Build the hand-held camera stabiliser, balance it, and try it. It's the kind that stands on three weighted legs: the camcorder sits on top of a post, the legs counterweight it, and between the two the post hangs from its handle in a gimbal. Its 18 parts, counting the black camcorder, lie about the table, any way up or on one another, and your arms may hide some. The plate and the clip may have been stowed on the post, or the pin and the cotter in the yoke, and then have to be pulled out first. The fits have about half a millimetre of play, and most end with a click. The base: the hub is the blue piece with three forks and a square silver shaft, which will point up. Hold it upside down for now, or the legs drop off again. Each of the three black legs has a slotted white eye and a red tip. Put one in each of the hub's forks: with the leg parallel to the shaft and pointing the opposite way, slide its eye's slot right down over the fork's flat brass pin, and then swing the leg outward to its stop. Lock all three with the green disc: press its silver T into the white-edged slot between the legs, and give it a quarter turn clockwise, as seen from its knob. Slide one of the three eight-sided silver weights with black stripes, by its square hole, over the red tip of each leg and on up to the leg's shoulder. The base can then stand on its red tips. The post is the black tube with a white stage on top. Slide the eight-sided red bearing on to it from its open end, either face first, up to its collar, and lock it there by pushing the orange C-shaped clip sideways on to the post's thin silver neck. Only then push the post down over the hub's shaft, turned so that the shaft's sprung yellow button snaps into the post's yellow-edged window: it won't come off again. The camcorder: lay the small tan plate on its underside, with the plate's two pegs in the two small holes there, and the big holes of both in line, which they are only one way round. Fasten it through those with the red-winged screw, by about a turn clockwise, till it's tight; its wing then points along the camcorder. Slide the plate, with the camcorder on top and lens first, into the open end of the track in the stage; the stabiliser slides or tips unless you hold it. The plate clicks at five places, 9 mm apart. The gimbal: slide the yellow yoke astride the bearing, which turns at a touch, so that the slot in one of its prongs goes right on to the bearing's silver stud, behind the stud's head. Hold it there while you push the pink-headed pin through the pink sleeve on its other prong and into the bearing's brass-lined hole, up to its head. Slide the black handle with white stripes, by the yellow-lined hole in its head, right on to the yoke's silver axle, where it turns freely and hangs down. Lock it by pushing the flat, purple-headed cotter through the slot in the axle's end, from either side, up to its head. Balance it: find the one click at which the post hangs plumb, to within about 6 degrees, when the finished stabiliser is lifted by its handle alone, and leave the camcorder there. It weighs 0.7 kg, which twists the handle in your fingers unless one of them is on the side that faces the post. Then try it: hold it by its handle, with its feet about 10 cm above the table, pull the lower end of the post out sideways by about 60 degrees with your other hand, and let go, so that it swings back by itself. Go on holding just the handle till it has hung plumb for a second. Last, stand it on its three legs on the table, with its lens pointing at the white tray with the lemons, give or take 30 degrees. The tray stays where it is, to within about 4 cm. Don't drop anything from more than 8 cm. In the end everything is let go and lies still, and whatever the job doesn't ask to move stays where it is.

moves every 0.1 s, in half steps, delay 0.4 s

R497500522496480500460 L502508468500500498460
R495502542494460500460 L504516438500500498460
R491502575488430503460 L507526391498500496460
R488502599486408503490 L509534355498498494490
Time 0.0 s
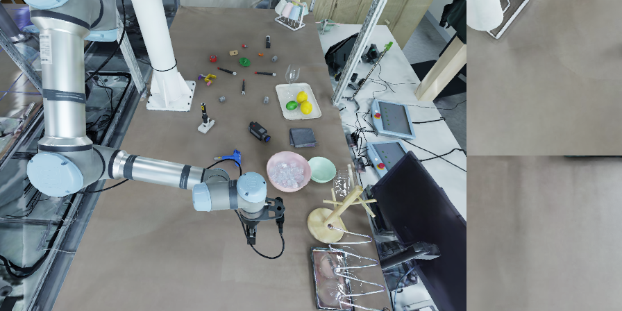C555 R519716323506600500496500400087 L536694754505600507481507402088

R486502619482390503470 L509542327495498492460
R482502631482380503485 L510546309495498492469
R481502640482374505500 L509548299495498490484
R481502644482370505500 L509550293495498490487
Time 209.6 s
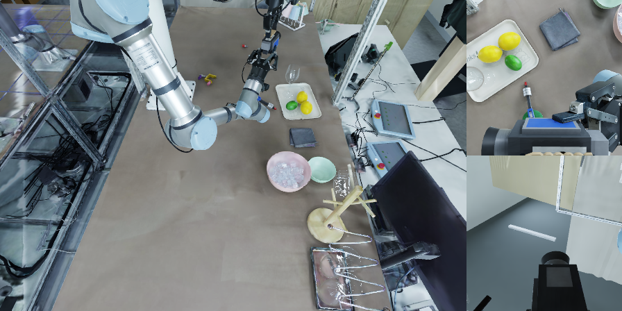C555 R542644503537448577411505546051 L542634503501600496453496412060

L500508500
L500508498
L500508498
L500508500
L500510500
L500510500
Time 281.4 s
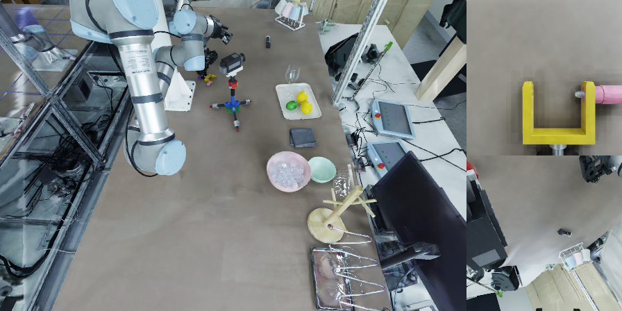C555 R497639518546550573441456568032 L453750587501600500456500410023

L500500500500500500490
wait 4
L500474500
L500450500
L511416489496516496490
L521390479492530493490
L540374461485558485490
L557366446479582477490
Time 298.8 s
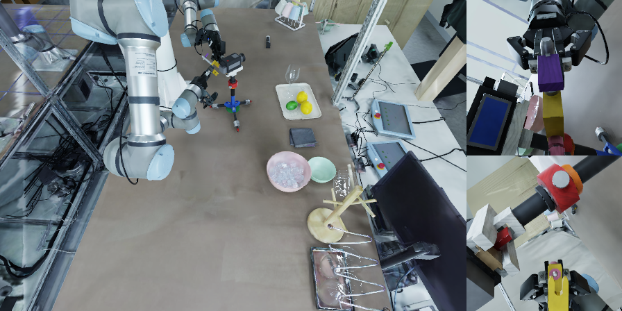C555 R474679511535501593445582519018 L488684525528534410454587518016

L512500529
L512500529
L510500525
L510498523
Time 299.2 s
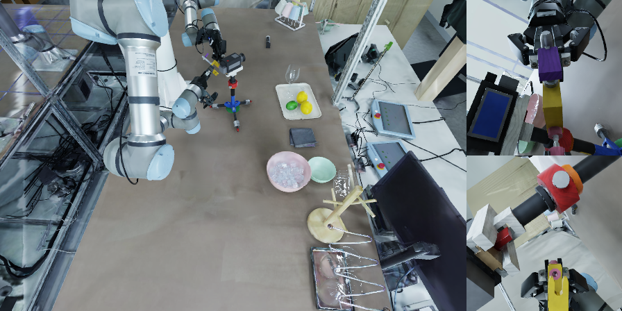C555 R474679511535501593445582520018 L489684528528534410454587518016

L507498518
L505498512
L502496506
L502496504
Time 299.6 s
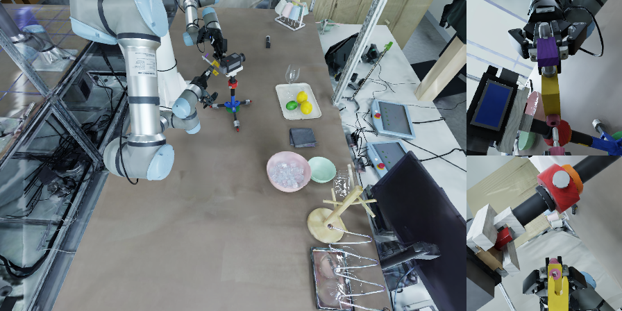C555 R474679511535501593445582520018 L491685531528534410454587518016

hold
hold
hold
hold
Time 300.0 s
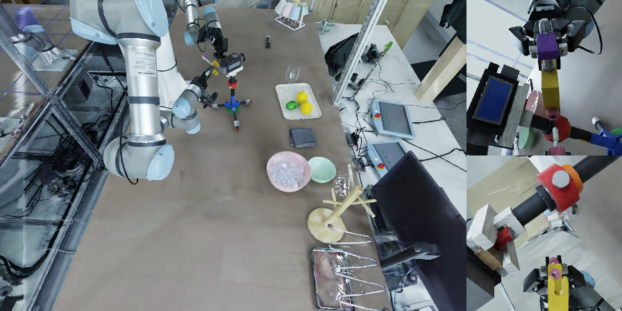C555 R474679511535501594445582519018 L491685532528534410454587518016

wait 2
R516512495 L512510493500500504490
R529524490 L523520488502500506490
R543534483 L539534483505500512490
R551542481502502502490 L553544479505502516490
R557546478 L565552476507502518490
R559546476 L570556473507502520490
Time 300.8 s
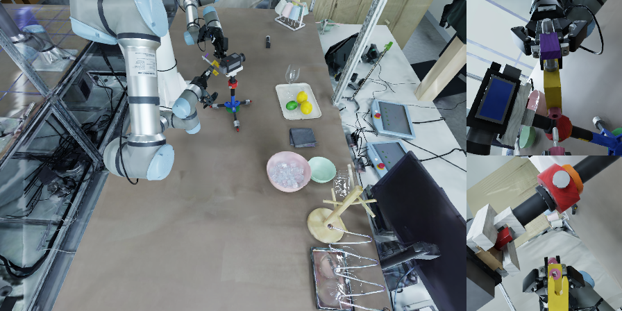C555 R475680511535501594445582520018 L492684532528534410453587518016

R545536483 L574558471507502522490
R531524488 L576560471509502521490
R518514493 L576560471509502521490
R510508495 L576560471509502521490
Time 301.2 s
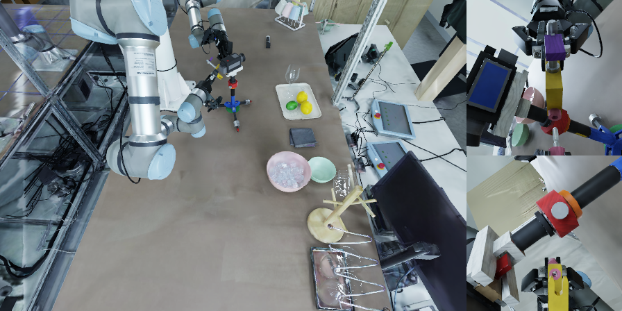C555 R481685508536501593445581520018 L498690530525538411448583520016

R504504498 L568554474507502520490
L563548478507500518490
L545534483505500512490
L529522490503500508490
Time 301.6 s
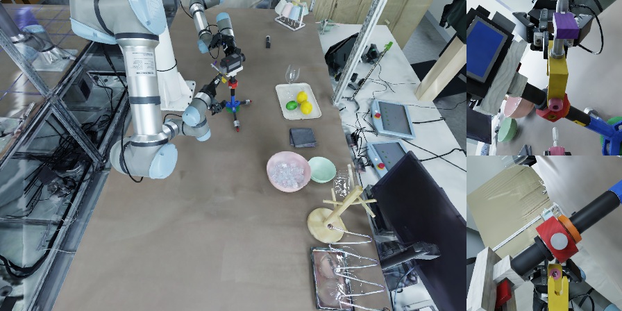C555 R485688507536501593445581521018 L507697526521543412441577524016

L518514495
L510508497
L504504498
hold
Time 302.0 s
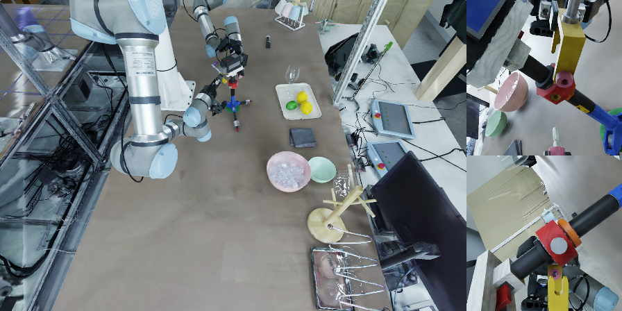C555 R485688507536501593445581521018 L514702524518546413436573526016

hold
hold
hold
hold
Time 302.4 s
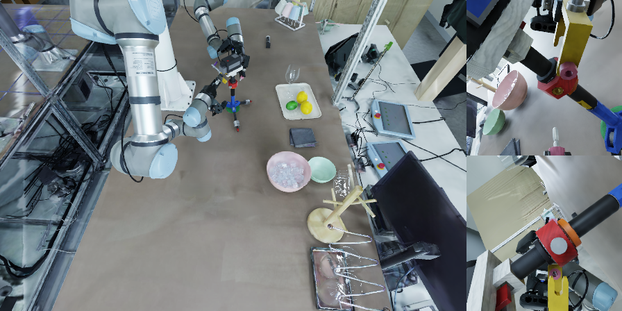C555 R485688507536501593445581521018 L515703523517547413435572526016

hold
R504504500
R508506497
R512510497
R514512495498502498490
R516512495
R516510493
R518510493
R518510493
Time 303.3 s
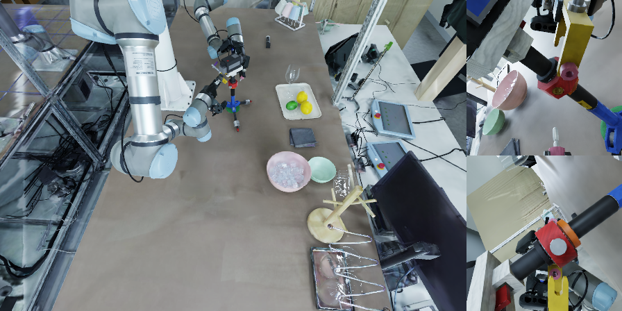C555 R486689506536501593445581520018 L515703523517547413435572526016

R516510493
R516510493
R516510493
R514510495
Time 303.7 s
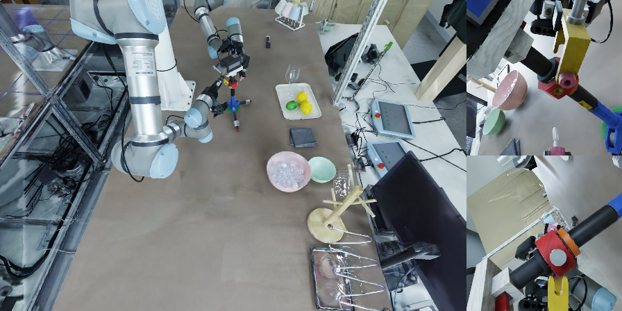C555 R487690506537502593446581520018 L515703523517547413435572526016

R514508495
R512508495
R512506495
R510506495
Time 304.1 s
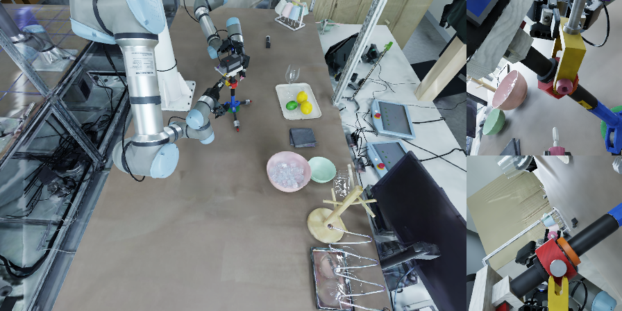C555 R489692505537502593446582520018 L515703523517547413435572526016

R510506495
R510506495
R510506495
R510506495
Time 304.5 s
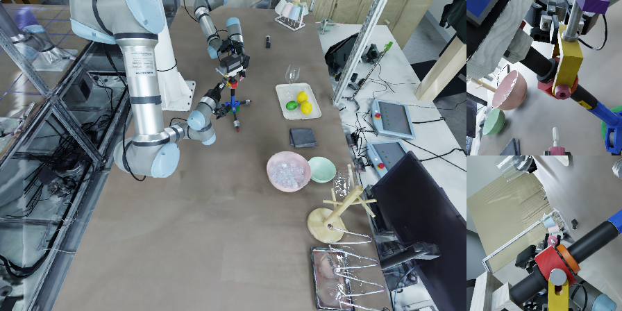C555 R491693505537502593446582520018 L515703523517547413435572526016

R510508495
R510508495
R510508495
R510504497
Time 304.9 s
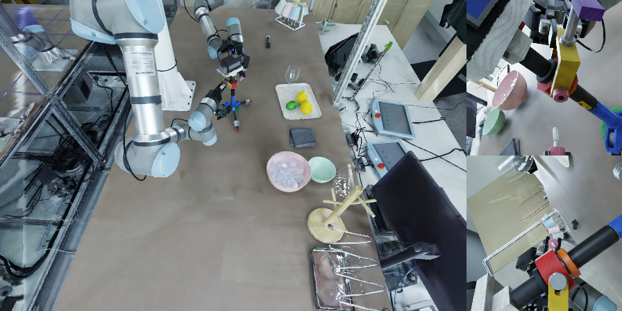C555 R492693504537501593446582521018 L515703523517547413435572526016

R508504497
R506502498
hold
hold
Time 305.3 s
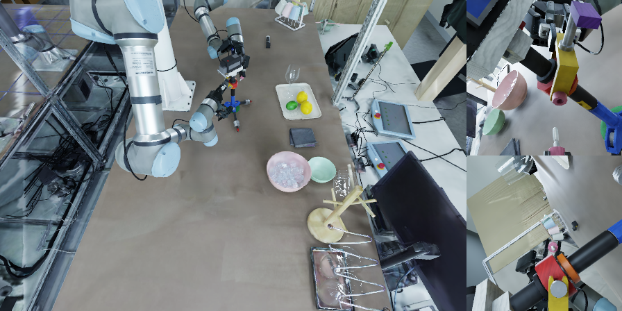C555 R493694504537502593446582520018 L515703523517547413435572526016

hold
hold
hold
hold
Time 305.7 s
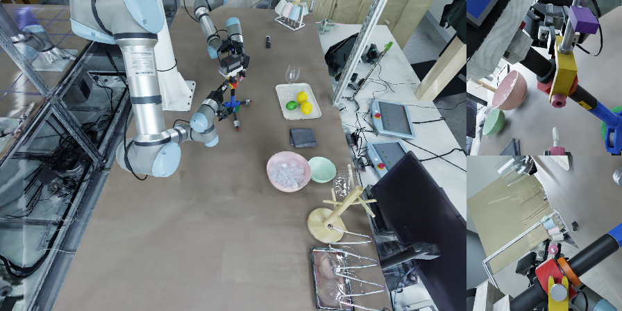C555 R493694503537501593446582520018 L515703523517547413435572526016

hold
R498500500 L490492501
R496498502 L480486501500504500490
R496498502 L470478502
L464474502498506500490
L466478498
L472482496
L482488495
L488492497
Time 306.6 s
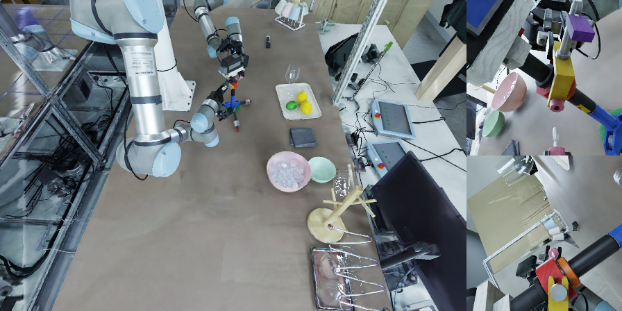C555 R493694503537501593446581521018 L513701523516547413436572526016

L494496498
L496498498
hold
hold
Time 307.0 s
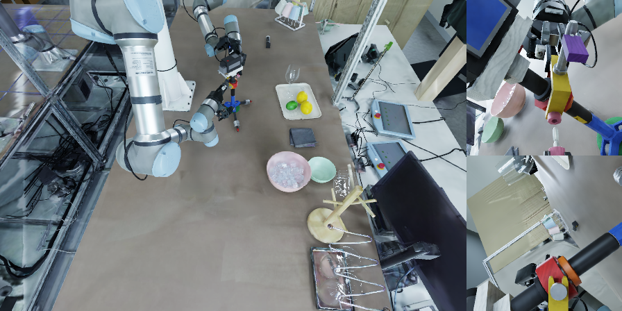C555 R493694504537501593446582521018 L510699523515546412436572527016

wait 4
L500500498
L500500498
L498500496
L498498494
L497498492
L497498492
L497498492
L497498492
L497498492
L497498492
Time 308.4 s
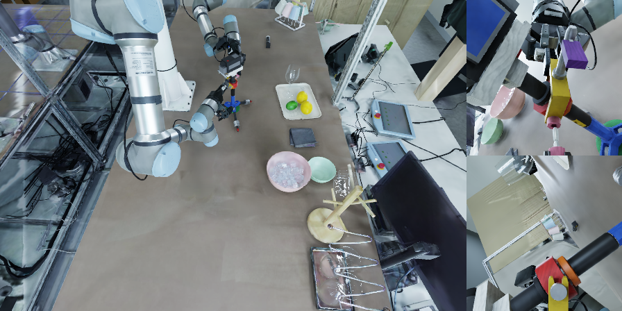C555 R493694504537501593446582520018 L509699522515546413436572527016

L497500492
L497500492
L497500492
L497500492
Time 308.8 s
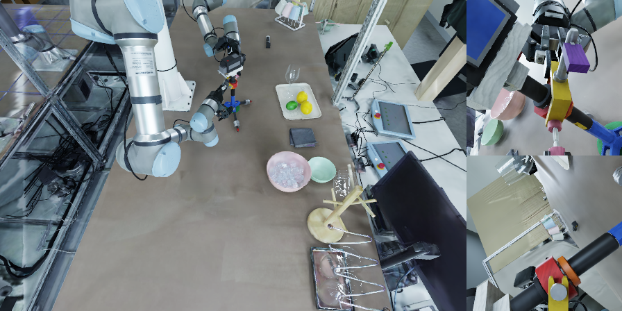C555 R493694504537501593446582520018 L509699521515546412436572527016

L497500492
L497500492
L497500492
L497500492
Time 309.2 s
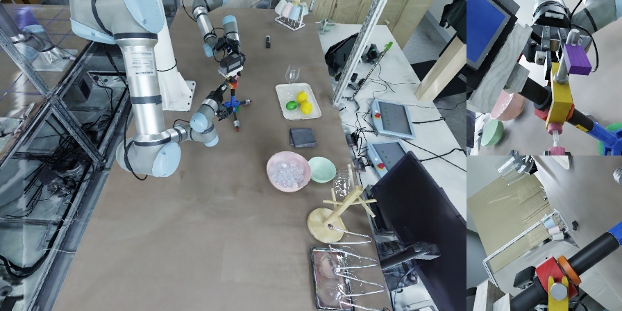C555 R493694504537501593446581521018 L508699520515546412436572527016

L497500492
L497500492
L497500492
L497500492
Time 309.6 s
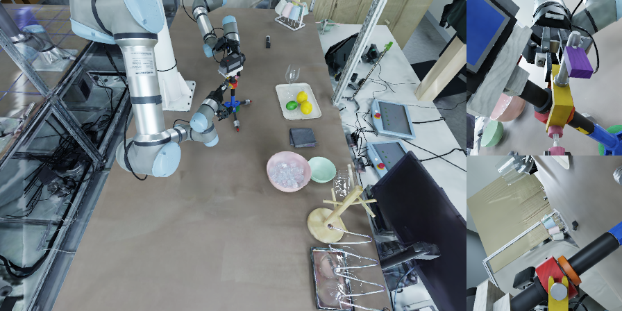C555 R493694504537501593446581521018 L508699520515546412436572527016

L497500492
L498500494
L498500494
L498500494
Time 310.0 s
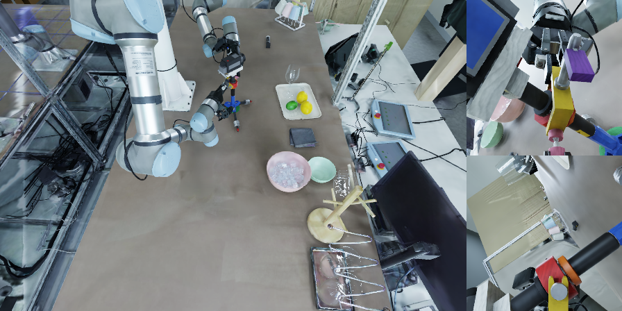C555 R493694504537501593446581521018 L508699519515546412436572527016

L498500494
L497500492
L497500492
L497500492
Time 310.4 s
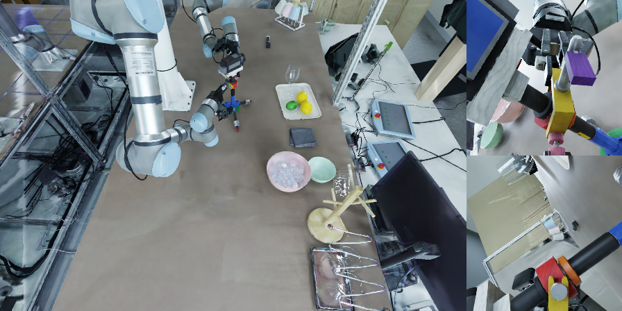C555 R493694504537501593446582521018 L507699518515546412436572527016

L497500492
L497500492
L497500492
L498500494
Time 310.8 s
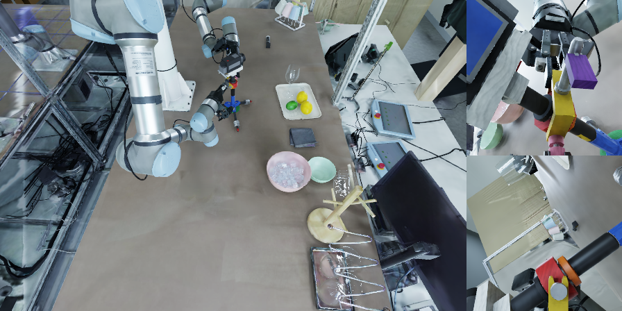C555 R493694504537501593446582521018 L507699517515546412436572527016

L498500496
L498500496
L500500500
hold
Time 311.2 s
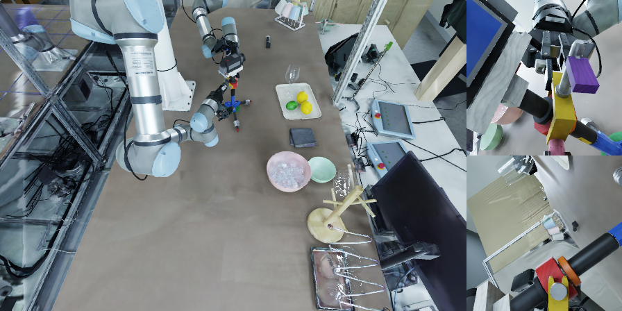C555 R493694504537501593446582520018 L507699516515546413436572527016

L500500502
hold
L500500502500500500514
L500500502500500500513
L500500502500500500513
L500500502500500500513
L500500502500500500513
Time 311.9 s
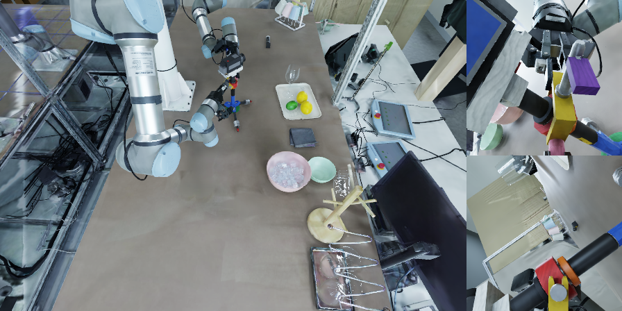C555 R493694504537501593446582520018 L507699516515546413436572527016

hold
hold
hold
hold
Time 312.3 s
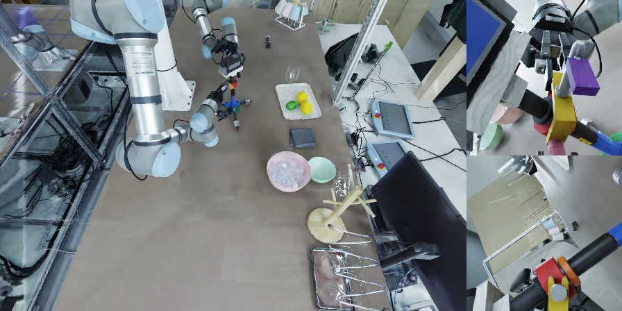C555 R493694504537501593446582520018 L507699516515546413436572527029

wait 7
L497488520
L492478539
L482464561
L473454574500500498500
L448444565497498492500
L429438551495498486500
L410436532495496482500
L399434521495496480500
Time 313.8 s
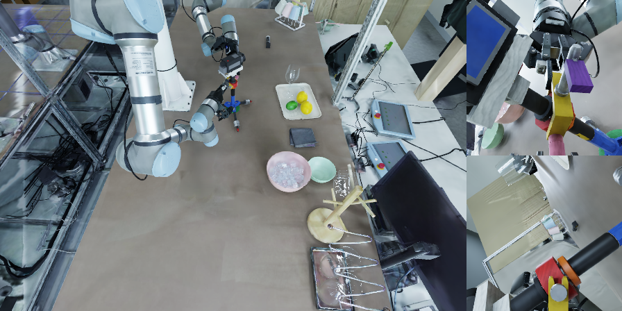C555 R493694504537501593446582520018 L506696521515546412436572527029

L403440512495496480500
L410444510495498482500
L436460506495498488500
L458474505497500492500
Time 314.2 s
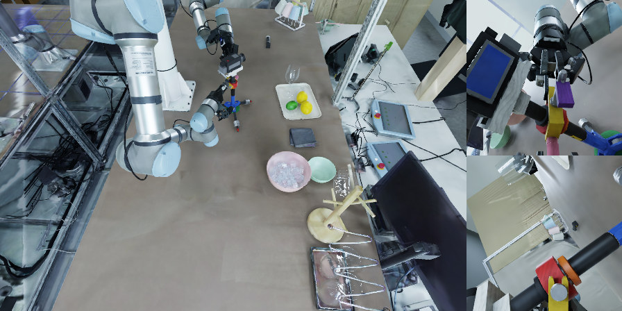C555 R493694504537501593446582521018 L497688527519543412440576525029

L476488502
L486494501
L492498501
L496500498
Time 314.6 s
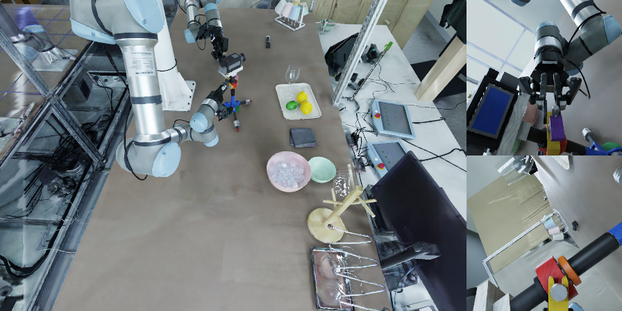C555 R493694504537501593446582521018 L488682528522540411445581522029

hold
hold
hold
hold
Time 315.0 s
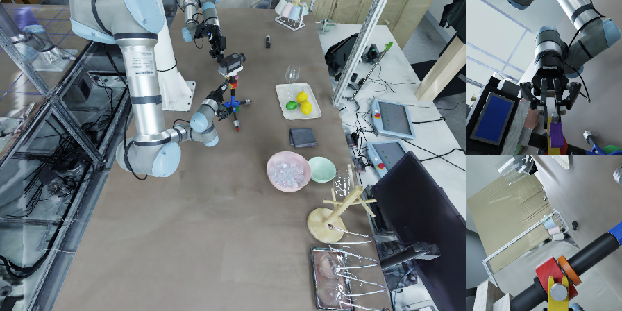C555 R493694504537501593446582521018 L486681528523539411446581522029

hold
L498506476
L497514454498498500500
L498520442
L502522438
L506522439
L509522445
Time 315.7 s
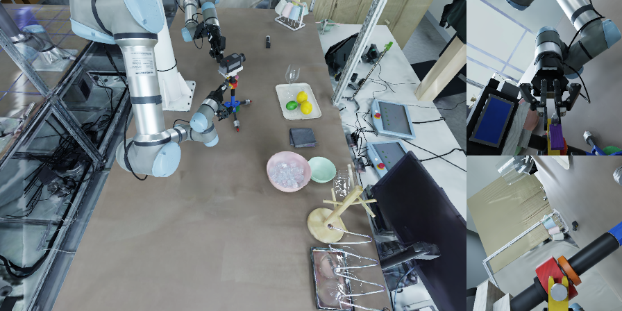C555 R493694504537501593446582521018 L486681527523539411446581522029

L507516459
L504512474
L503506486
L502504494
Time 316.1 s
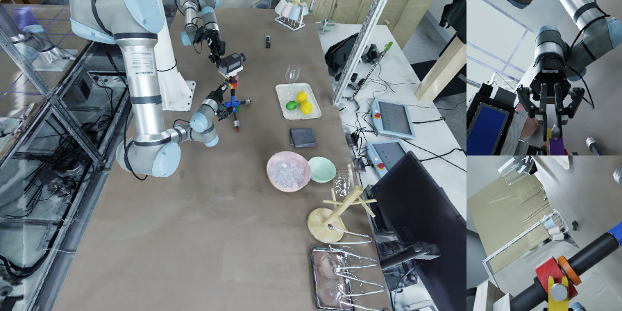C555 R493694504537501593446582521018 L486684519523539411446581521029

hold
hold
hold
hold
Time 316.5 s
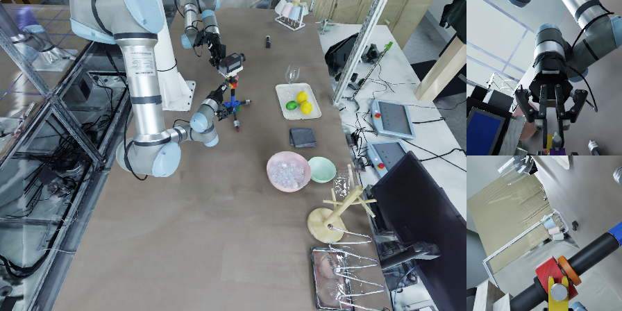C555 R493694504537501593446582521018 L487685516523539411446581521029

hold
L500500500498500500471
L500500500498500500471
L500500500500500500471
hold
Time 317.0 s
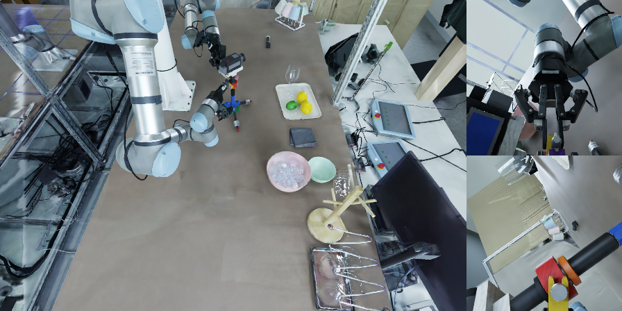C555 R493694504537501593446582521018 L487686516523539411446581521029

L500500500500500500479
L500500500500500500485
L500500500500500500485
L500500500500500500485
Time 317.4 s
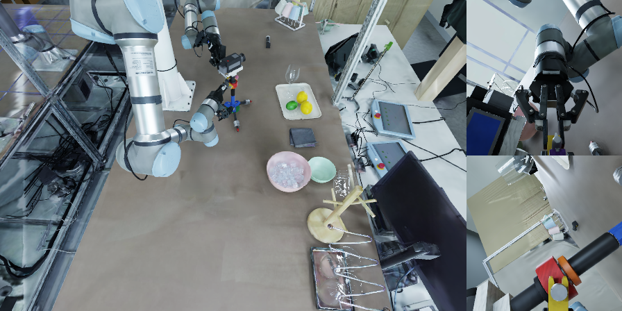C555 R493694504537501593446582521018 L487685516523538411446581521015

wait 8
L500500502
L502500504
L503500508
L505500510
L507500514
L507500516
L509500519
L509500521
L510500525
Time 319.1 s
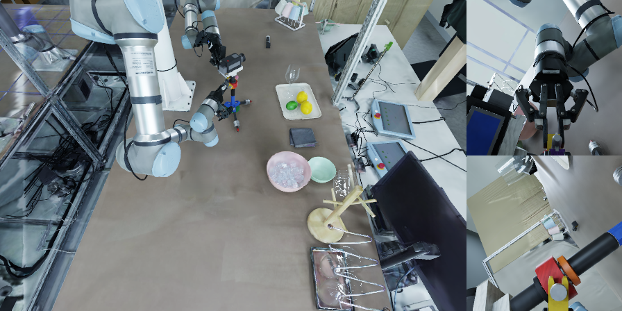C555 R493694504537501593446581520018 L487686517523538411446581521015

L512500525
L510500523
L509500521
L507498516
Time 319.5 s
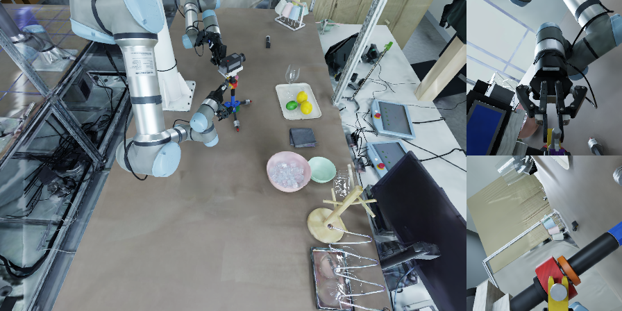C555 R493694504537501593446581520018 L488686519523538411446581521015

L505498512
L504498506
L502496504
L502496502
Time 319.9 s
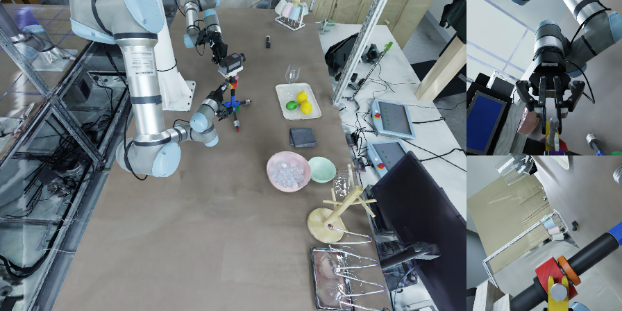C555 R493694504537501593446581520018 L489686522523539411446581521015

hold
hold
hold
hold
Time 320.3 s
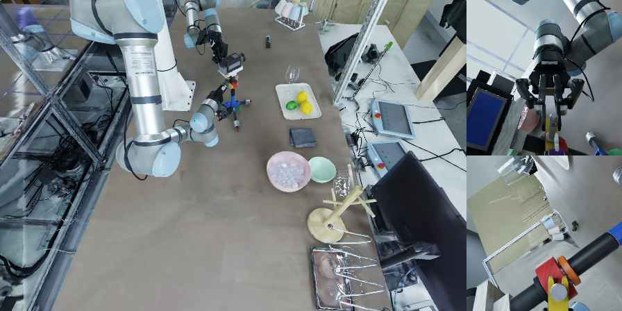C555 R493694504537501593446581521018 L489686522523538411446581521015

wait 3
L505502514
L512504527
L516518559501496508490
L518532587501492514490
L514554619504486526490
L511572642504480534490
L506588660505476542490
L505596670505472546490
